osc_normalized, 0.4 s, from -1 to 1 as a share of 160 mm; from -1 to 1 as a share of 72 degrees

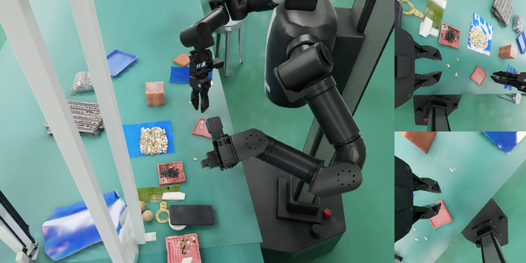R 348 -74 45, -3 18 -98, -81 58 13, 31. L 247 251 81, 24 -47 -85, -88 -47 0, 33. Camera 159 1028 1083, 12 -68 -73, -98 -18 0

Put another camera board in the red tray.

[0.198, -0.326, -0.015, -0.117, 0.128, -0.466, 0.32, 0.000, 0.000, 0.000, 0.000, 0.000, 0.000, 0.32]
